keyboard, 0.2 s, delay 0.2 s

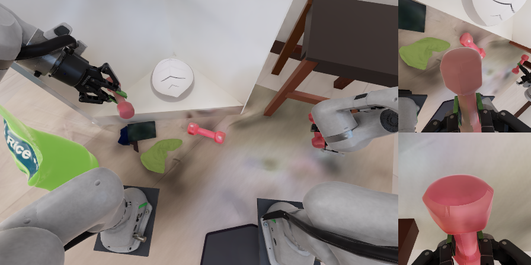R 558 754 305, 8 95 31, -98 3 17, 34. L -264 430 293, 52 85 -5, 74 -42 53, 27. Camera 824, -3 93 37, 100 3 0

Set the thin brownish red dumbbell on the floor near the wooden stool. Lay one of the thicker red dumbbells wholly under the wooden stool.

R> d8 f6 w2 i1 e2 x34 L> d14 f9 w3 k1 e2 x27
